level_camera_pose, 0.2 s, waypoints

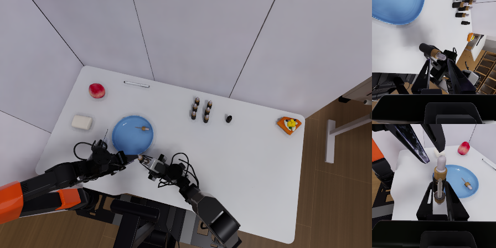R -175 885 134, -87 19 45, 46 -1 89, 22. L -200 830 128, 63 71 32, 64 -70 31, 34. Camera 1021, 0 95 31, 100 0 0
R456721283413519545546499589022 L450707282563571532564430531034

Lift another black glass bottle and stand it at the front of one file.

R456728283413520545546499589000 L451711283549584525558448563034
